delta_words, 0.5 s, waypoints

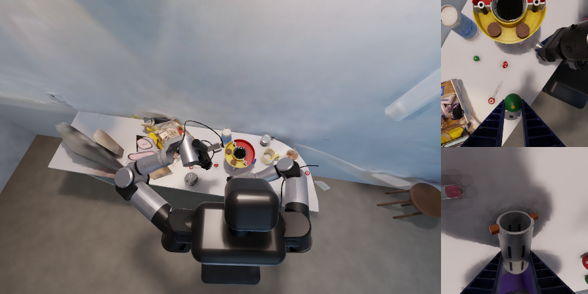R 80 1251 308, -6 95 30, -96 -14 25, 35. L -72 958 339, 29 94 18, 42 5 -91, 24. Camera 1270, -1 92 40, 100 1 0

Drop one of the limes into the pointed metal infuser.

R up 35 tipaway 1 close 35 L right 90 up 56 away 22 tipnear 4 cw 11 tipleft 4 close 24
